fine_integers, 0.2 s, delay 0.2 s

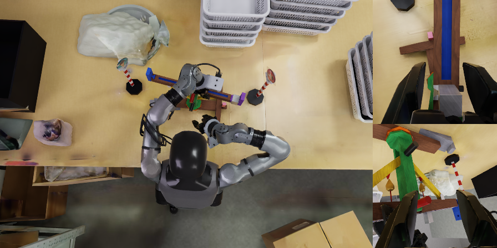R 215 -13 251, 44 51 -74, -54 81 24, 42. L 329 -47 239, -10 -48 -87, -98 20 1, 40. Camera -48 9 1340, 21 2 -98, 10 -100 0
21484,-1284,25061,-6172,24091,5470,4158,32902,-4726,23900,17179,-20937,4370,4050

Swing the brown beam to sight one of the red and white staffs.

21468,-1279,25054,-6177,24097,5471,4268,33332,-4831,24890,17189,-20944,4908,3134
